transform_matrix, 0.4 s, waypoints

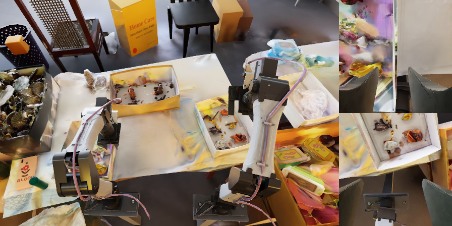R 270 -277 303, 46 -1 -89, -4 -100 -1, 87. L 218 258 89, 10 3 -99, 6 -100 -3, 43. Camera -152 -32 934, 55 3 -83, 4 -100 -1
right matrix: 0.887 -0.035 0.460 0.270 -0.034 -0.999 -0.011 -0.277 0.460 -0.006 -0.888 0.303; gripper: 0.087
left matrix: 0.993 0.064 0.098 0.218 0.061 -0.998 0.033 0.258 0.100 -0.027 -0.995 0.089; gripper: 0.043

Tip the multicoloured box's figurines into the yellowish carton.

left matrix: 0.998 0.058 -0.020 0.208 0.059 -0.998 0.032 0.257 -0.018 -0.034 -0.999 0.051; gripper: 0.000
